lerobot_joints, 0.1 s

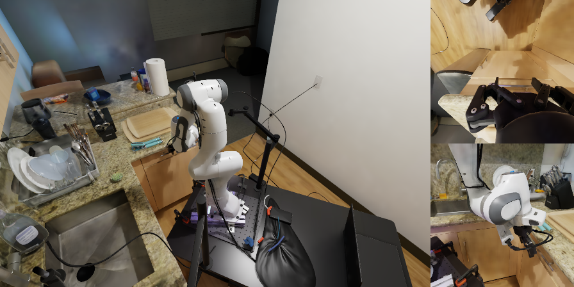R joints -53 12 12 -152 -33 179 25, 390 -268 137, 21 -15 -97, 57 82 0, 88. Camera -231 586 1134, 28 -69 -67, -93 -37 0
{"j1.pos": -53.3, "j2.pos": 12.0, "j3.pos": 12.2, "j4.pos": -152.1, "j5.pos": -33.0, "j6.pos": 178.7, "j7.pos": 24.8, "grip.pos": 100}

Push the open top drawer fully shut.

{"done": true}
